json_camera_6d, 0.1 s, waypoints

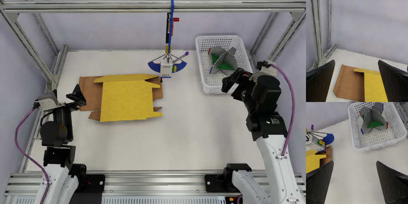R 305 -71 798, 2 -66 75, 94 26 21, 84. L -320 -47 787, -19 -95 25, 97 -22 -12, 84. Camera 954, -1 -51 -86
{"right": {"position": [0.305, -0.071, 0.798], "rotation": [0.332, -0.703, -0.629, 0.943, 0.262, 0.205], "gripper": 0.084}, "left": {"position": [-0.320, -0.047, 0.787], "rotation": [-0.166, -0.219, -0.962, 0.969, -0.219, -0.117], "gripper": 0.084}}

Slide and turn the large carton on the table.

{"right": {"position": [0.305, -0.071, 0.798], "rotation": [0.332, -0.703, -0.629, 0.943, 0.262, 0.205], "gripper": 0.084}, "left": {"position": [-0.318, -0.047, 0.797], "rotation": [-0.240, -0.282, -0.929, 0.960, -0.209, -0.185], "gripper": 0.046}}
